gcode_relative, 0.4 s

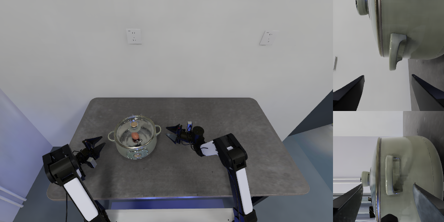R 454 20 120, 37 93 -2, -3 -1 -100, 59. L 385 387 125, 79 -61 0, 0 0 -100, 59. Camera -120 52 884, 70 -3 -72, -2 -100 2

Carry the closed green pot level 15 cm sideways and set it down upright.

T1 G91 G1 X-2.6 Y-7.6 Z11.9 A0.0 B0.0 C0.0 S60.0
T2 G91 G1 X-6.3 Y4.3 Z12.6 A0.0 B0.0 C0.0 S59.4
